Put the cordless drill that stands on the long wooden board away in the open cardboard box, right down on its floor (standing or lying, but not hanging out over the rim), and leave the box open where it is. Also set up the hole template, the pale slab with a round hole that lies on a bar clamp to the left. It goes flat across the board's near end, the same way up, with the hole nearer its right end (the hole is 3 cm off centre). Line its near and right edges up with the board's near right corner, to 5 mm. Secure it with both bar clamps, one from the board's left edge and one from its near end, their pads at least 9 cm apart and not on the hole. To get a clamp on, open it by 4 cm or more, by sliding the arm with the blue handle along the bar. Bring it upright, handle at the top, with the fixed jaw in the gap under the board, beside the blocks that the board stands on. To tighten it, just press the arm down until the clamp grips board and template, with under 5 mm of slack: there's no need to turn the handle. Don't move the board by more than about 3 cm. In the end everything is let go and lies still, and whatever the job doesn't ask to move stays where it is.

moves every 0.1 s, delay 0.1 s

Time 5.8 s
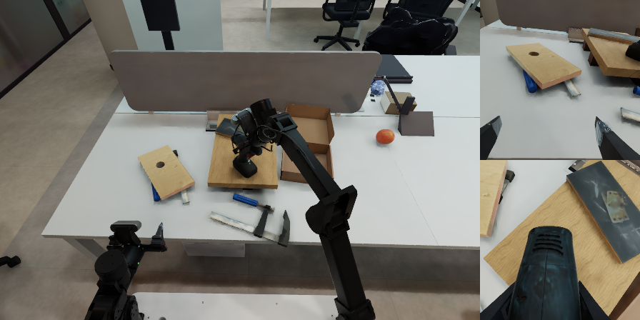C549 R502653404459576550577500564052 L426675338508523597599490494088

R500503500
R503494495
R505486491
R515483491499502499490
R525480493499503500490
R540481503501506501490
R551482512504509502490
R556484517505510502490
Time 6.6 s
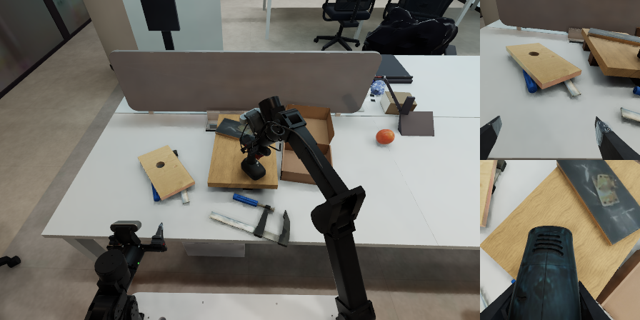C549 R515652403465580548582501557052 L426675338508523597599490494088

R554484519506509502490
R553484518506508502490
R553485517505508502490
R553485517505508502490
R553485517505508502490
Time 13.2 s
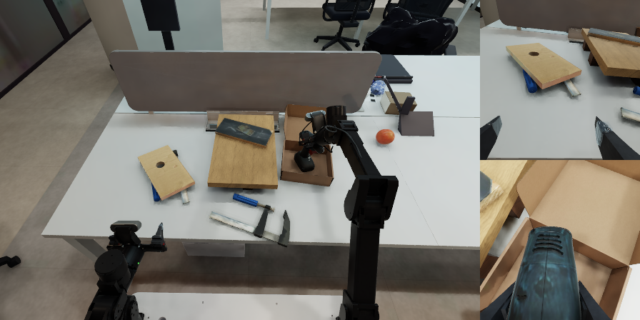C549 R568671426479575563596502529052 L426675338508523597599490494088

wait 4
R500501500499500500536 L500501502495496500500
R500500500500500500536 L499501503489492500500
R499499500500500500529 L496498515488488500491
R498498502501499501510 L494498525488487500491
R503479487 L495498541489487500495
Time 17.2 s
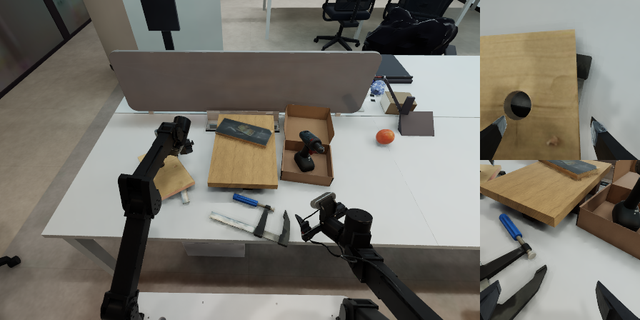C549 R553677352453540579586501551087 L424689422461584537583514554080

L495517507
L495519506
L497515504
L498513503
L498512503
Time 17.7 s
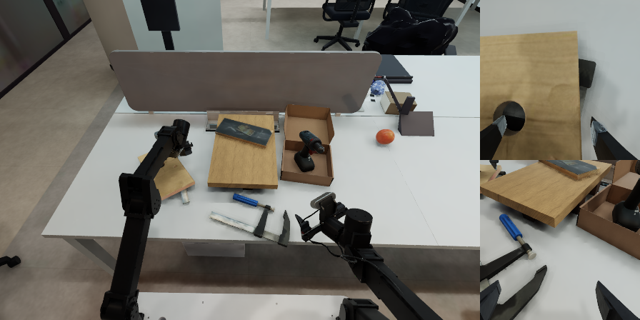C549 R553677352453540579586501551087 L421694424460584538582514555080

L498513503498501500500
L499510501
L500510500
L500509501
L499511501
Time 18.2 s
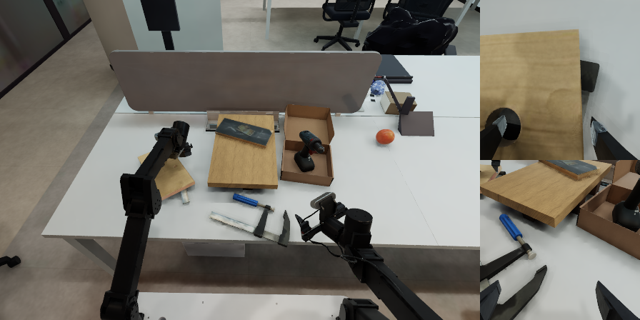C549 R553677352453540579586501551087 L420697425460584537582515555080

L499511502
L500508501
L502505501
L502505500
L502504500
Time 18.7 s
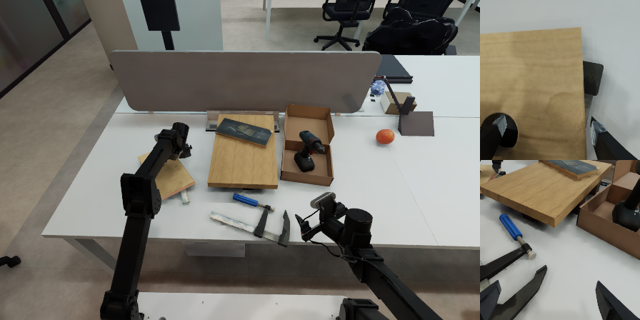C549 R553677352453540579586501551087 L420699425460584537582515555080

L502504500
L502505500
L502504500
L502502500
hold
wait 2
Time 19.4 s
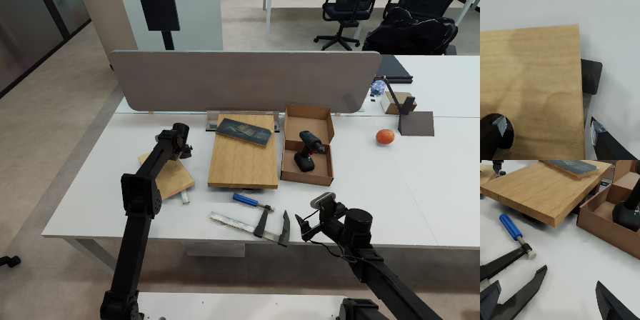C549 R553677352453540579586501551087 L420700425460584537582515555080

hold
L500501499499500500460
L500501500499500500460
L500500500500500500460
L499500499500499500460
L499500499500499500460
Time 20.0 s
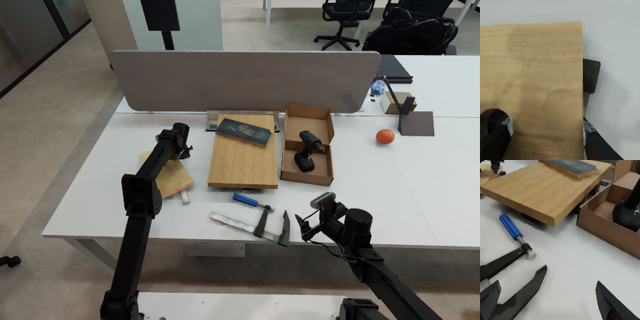C549 R553677352453540579586501551087 L420700425461584537583515554064

L499500499499499500460
hold
hold
L503500494500502501490
L507499488500503501490
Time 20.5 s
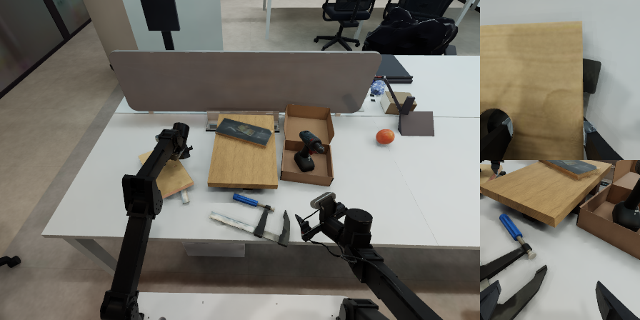C549 R553677352453540579586501551087 L420700425461584536582515555064

L511499485500508500490
L513500485499512499490
L515499487499515499490
L515499489499515499490
L513499492499514499490
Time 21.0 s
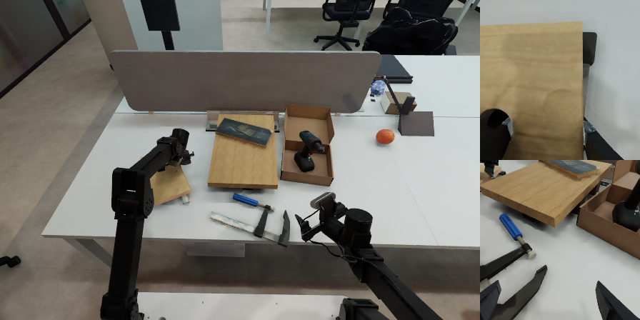C549 R553677352453540579586501551087 L423699418465584541589515544064

L511499496500513499490
L508499499500509499515
L505498501500506499515
L505499502499504498512
L505498503499502498500
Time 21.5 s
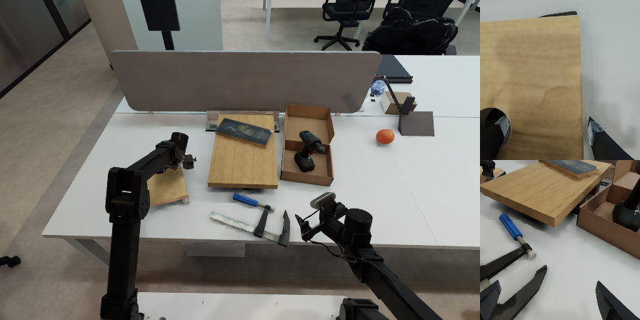C549 R553677352453540579586501551087 L426700416471585544594516531076

L504498502495501496500
L503501502491500496500
L503504499488499495500
L503504497488499495500
L504503497490499495500
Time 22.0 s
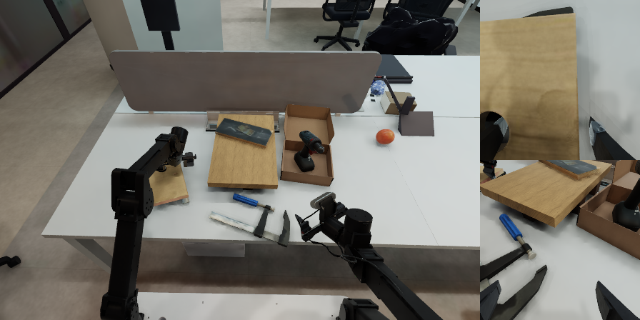C549 R553677352453540579586501551087 L427700416475591532594515529077

L503503497491499496500
L503503497493499497500
L503503497495500497500
L502501499497500498500
L502500500
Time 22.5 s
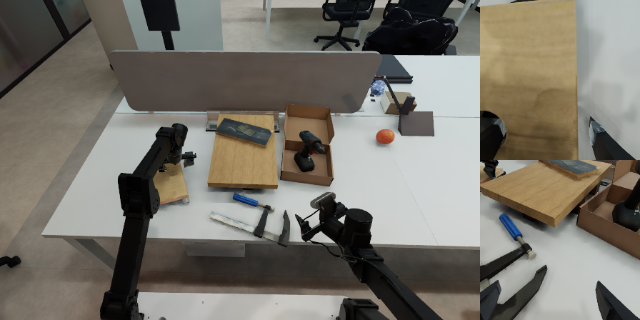C549 R553677352453540579586501551087 L427701416477595523595515529077

L502500500
L502501501
L502500501
hold
hold
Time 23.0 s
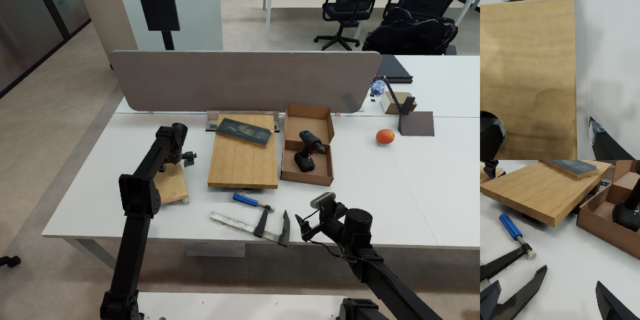C549 R553677352453540579586501551087 L427701416478595523595515529077

hold
hold
hold
L498501501
L496501502
L497501502
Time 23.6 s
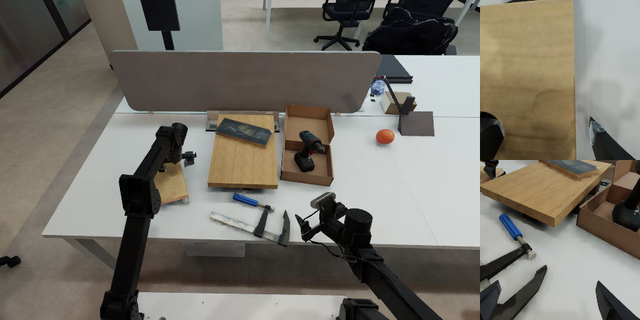C549 R553677352453540579586501551087 L427701416479595523595514529077

L498500500
hold
hold
hold
L500499501501500500460
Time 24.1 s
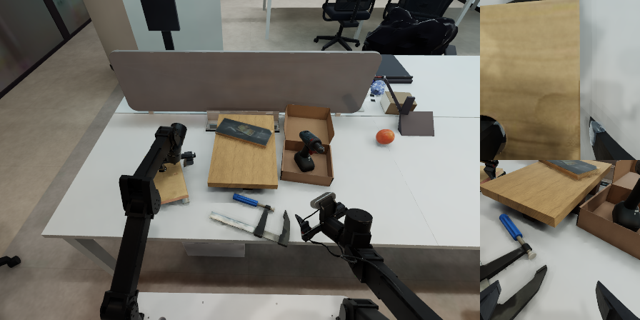C549 R553677352453540579586501551087 L426701416478595522594515529077

L500499501501500500460
L502497502501500499460
L501498502501500499460
L500498501501500500460
hold
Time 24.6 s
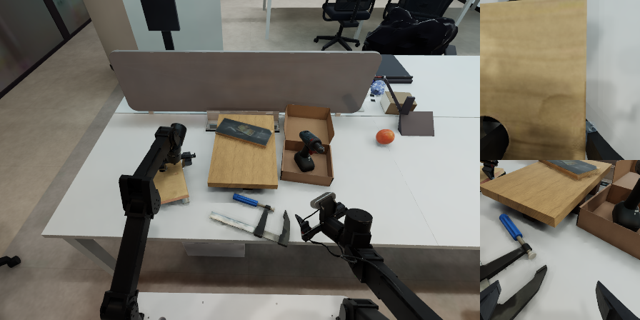C549 R553677352453540579586501551087 L426702416479595522595514529065

hold
hold
hold
L500492498
L501486496
L500479492500501500490
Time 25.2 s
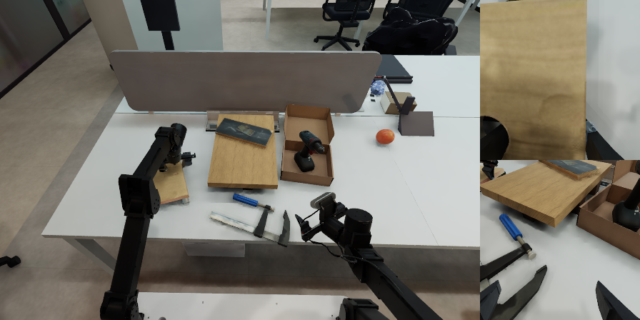C549 R553677352453540579586501551087 L427701416479595522595514529065

L498473489500503501490
L499468487501508502490
L500467486501513502490
L502466486501518502490
L504466487501521502490
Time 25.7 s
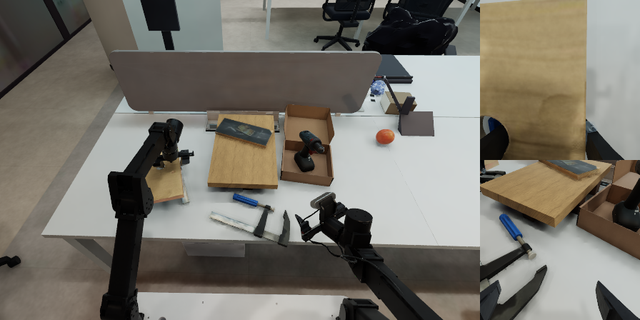C549 R553677352453540579586501551087 L428690410483596524597512519065

L505467486501523502490
L506469486502523501490
L512474486502523501490
L517478487502523502490
L526486489502524502490
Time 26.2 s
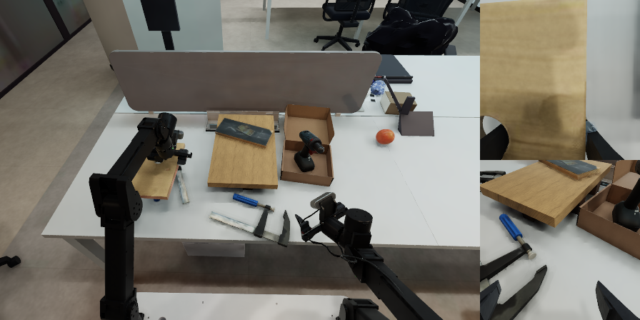C549 R553677352453540579586501551087 L432678403493595529598511486065

L534491489502524501490
L537494490502524501490
L538494490502523501490
L537494491503523501490
L537494491503523500490
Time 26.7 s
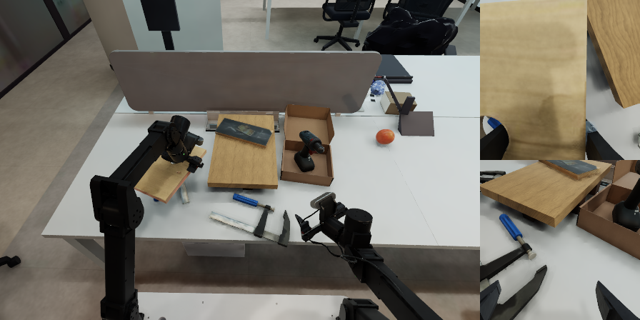C549 R553677352453540579586501551087 L449676397504595529587511452065

L537495491503523500490
L538495491503523500490
L538494491503523500490
L538494491503523500490
L538495491503523500490
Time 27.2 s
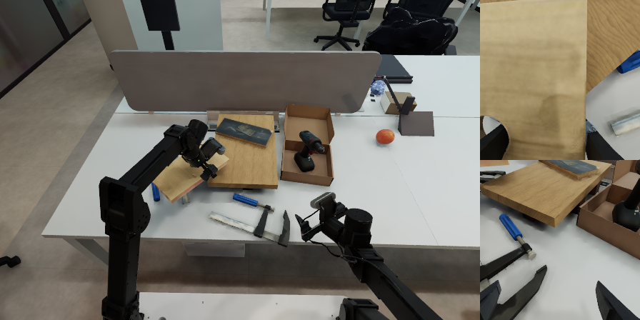C549 R553677352453540579586501551087 L467676391516595527565510425065

L538497491502523501490
L538499490501523501490
L538500488501523500490
L539499488501523500490
L539498489502524500490
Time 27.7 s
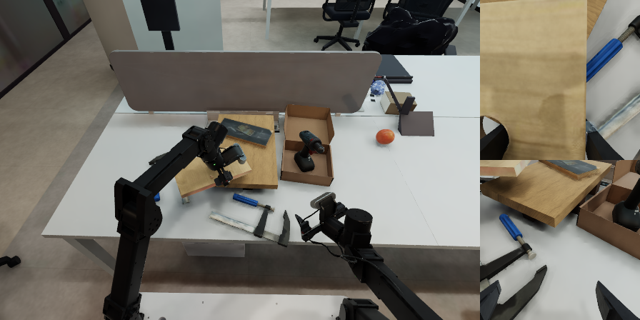C549 R553677352453540579586501551087 L485675386525595521535511407065

L539499489502524500490
L538499489501523499490
L535502491501519499490
L532505493500517500490
L523507498500511500490
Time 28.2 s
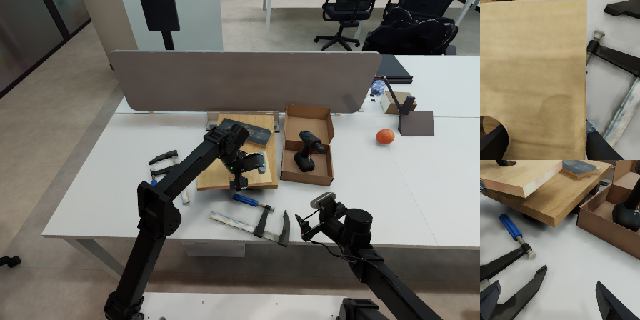C549 R553677352453540579586501551087 L503676381531594513503512401065

L516509500500506500490
L509506502
L506503503
L503500502
L502498502
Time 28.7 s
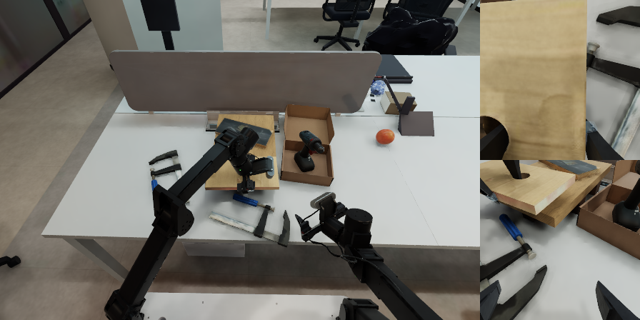C549 R553677352453540579586501551087 L509680381531595509496511401065

L502497502
L502498501
L502498501
L502498501
L501498500
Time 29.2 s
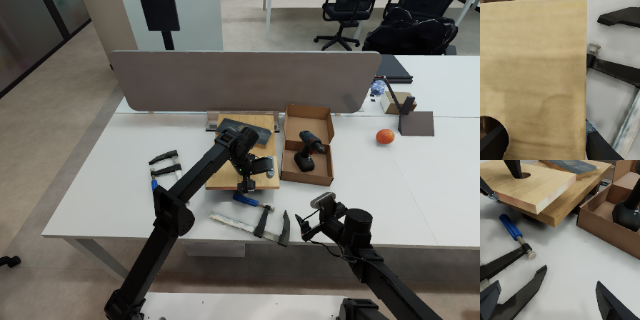C549 R553677352453540579586501551087 L509680382531594510496512401065

hold
hold
L501497501
L501497501
L501497501
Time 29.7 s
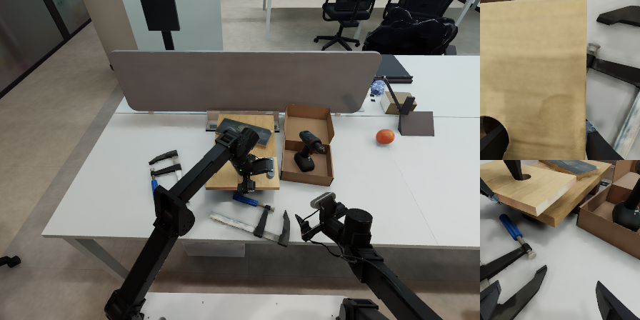C549 R553677352453540579586501551087 L509681381531595509496511401065

L500497500
hold
hold
hold
hold
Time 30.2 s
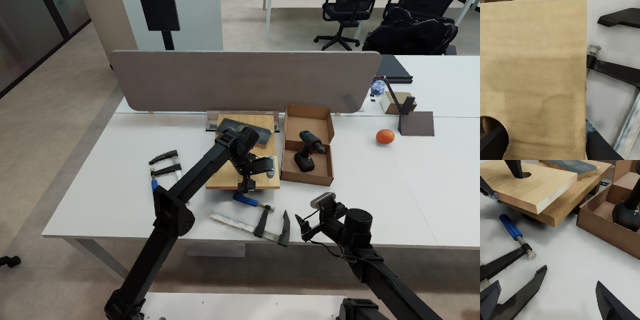C549 R553677352453540579586501551087 L509680382532594510496512401065

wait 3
L500505502
L501510503500500501490
L501513505500500502490
L501516506
L501519505499500503490
L501518504499500503490
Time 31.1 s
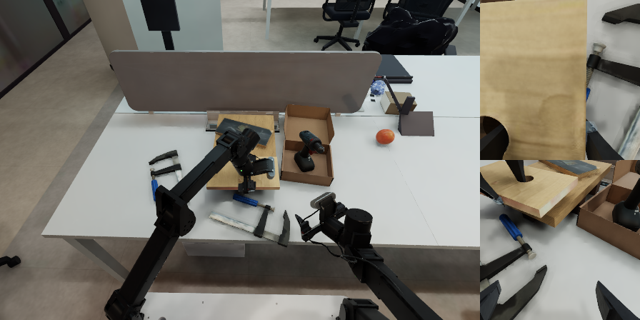C549 R553677352453540579586501551087 L510683383531595511495513401065

L499515502
L499512500
L500509500
L501502502
hold
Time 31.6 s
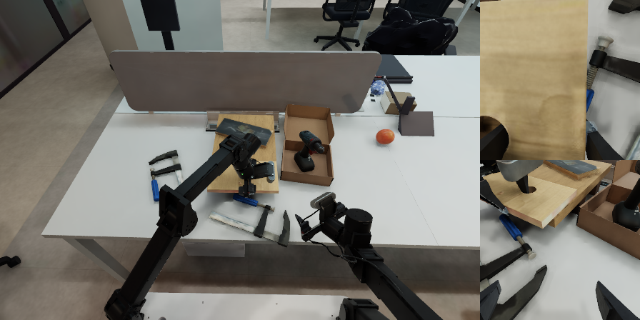C549 R553677352453540579586501551087 L509688383528596509495511401065

hold
hold
hold
L501500500500500500515
L500500499500500500515
L500502498499500500512
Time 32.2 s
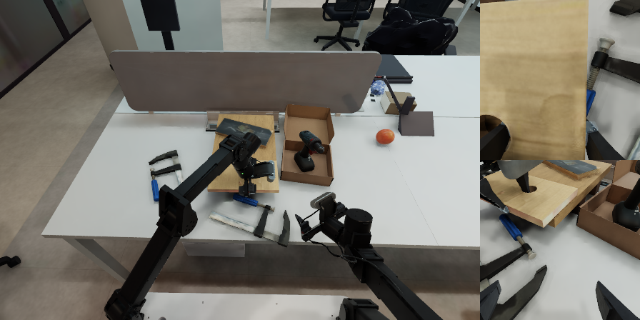C549 R553677352453540579586501551087 L510687384529595511495513401071

L498506496497500502500
L496501494497500502500
L494496491496500503500
L489494490496500503500
L486493490495499503500
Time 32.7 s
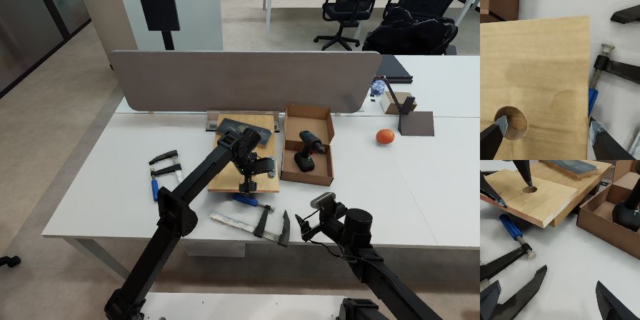C549 R553677352453540579586501551087 L510681385531594514495516401078

L479496494495496502500
L473496497495492502500
L467500502495484501474
L464502504495478500474
L460505506495473500486
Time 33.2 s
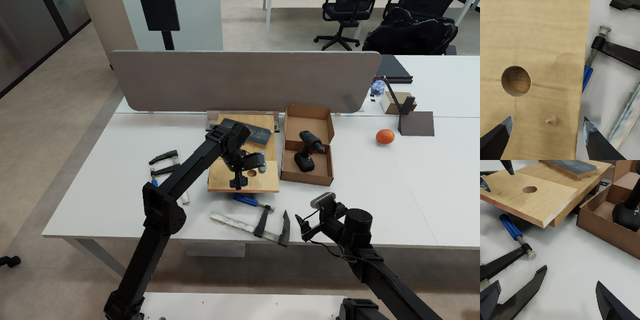C549 R553677352453540579586501551087 L499676384528595514507513401061

L458506508494469500500
R481505506503507501500 L458508508494468499500
R462509511507514502500 L458509507494467499500
R457508515509519503500 L458508507494467499500
R460502518511522504500 L458507507494467500500
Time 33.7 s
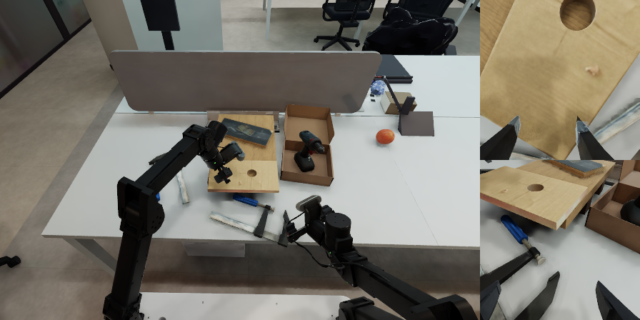C549 R539683354462538584591497542087 L478676389520595523556508417053

R460501518512522505500 L457508506493468500500
R460499518513523505500 L457509505493468500500
R459500517512522506500 L456509504493467499500
R460502515511522505500 L456509503493467499500
R464504514509519504500 L458512503493467499500
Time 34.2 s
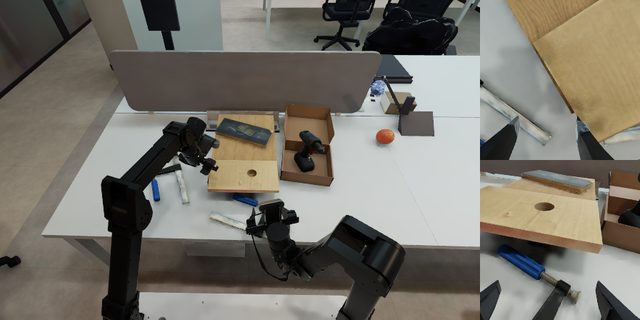C549 R518686361486524596599495516087 L461676394511596526587503450053

R469504514508516503500 L460516504492468500500
R477503514505511502500 L464523505492468500500
R482502514502506501500 L466531506491467500500
R488502512501503500500 L469535507491468500500
R491504509 L470535507492469499500
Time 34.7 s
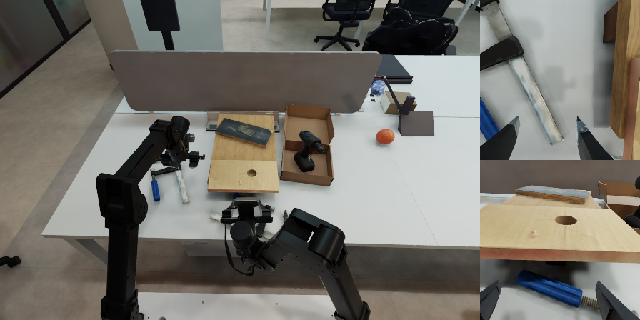C549 R503687368501514599600498499087 L444681400501597524600500498053

R496503506 L475532504493474500500
R499502504 L479528503493478500500
R501502502 L486521500494484500500
R503502501 L490518496494489500500
R503502500 L494514493495494501500
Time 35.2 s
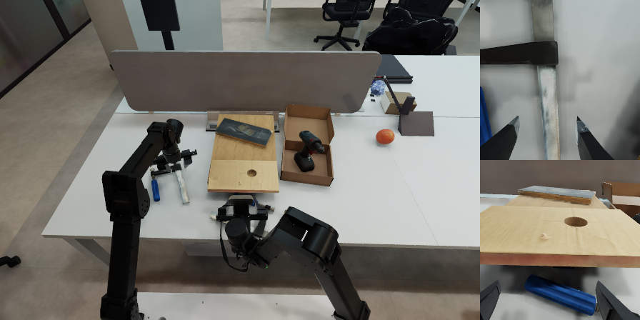C549 R500688370501514599600498499087 L435689404496598520595498531053

R503502500 L495512493495497502500
R503502500 L496512493495498502500
R503502500 L497511493495499501500
R502502500 L497512492495499501500
R502501500 L497512492495499501500
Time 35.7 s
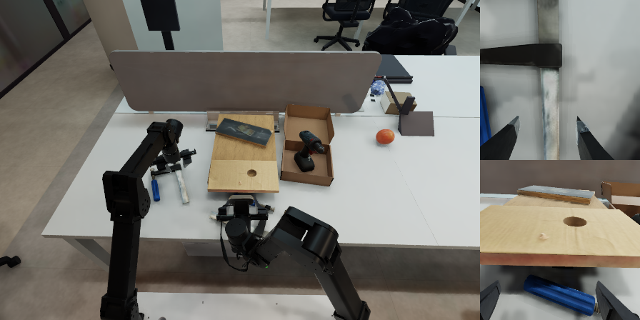C549 R500688370502514599600498498087 L434690405495598520594498533053

L498510493496499501500
L498505496
L499502498
hold
hold
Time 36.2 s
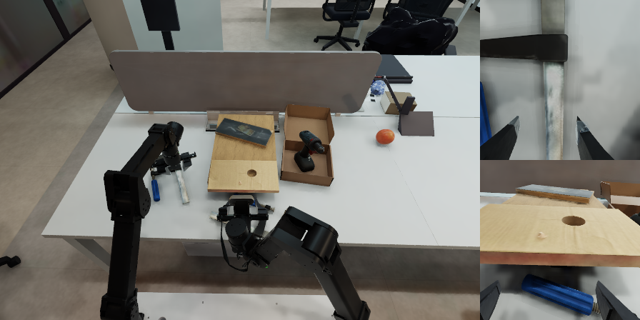C549 R501689370502514599600497498087 L434692403494599516594500534053

hold
R500500507 L500507502
R500499515500501501500 L500513503
R499499520 L500517505
R498500520 L500517506
R497500518499500500500 L500515506
R498500518 L499512506
